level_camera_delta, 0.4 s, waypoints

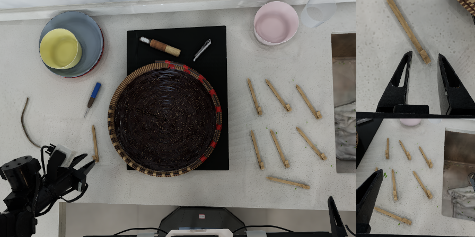R 306 499 -137, -12 34 93, 99 -3 13, 101. L -322 654 -82, 29 86 43, 90 -9 -42, 27. Camera 706, -10 99 5, 100 10 0

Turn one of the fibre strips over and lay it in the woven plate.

L505499496485471507499
